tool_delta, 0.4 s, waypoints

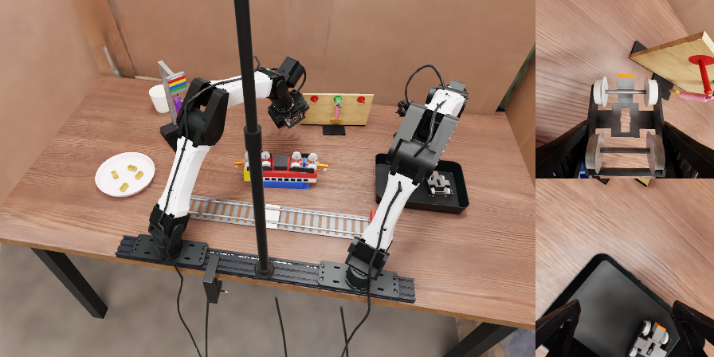R 421 777 824, -13 89 43, 86 -11 49, 84. L 85 794 957, 33 85 42, 82 -48 31, 65. Camera 919, 0 75 66, 100 0 0

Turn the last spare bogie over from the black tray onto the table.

R417550498498460546501 L511464535539545522459
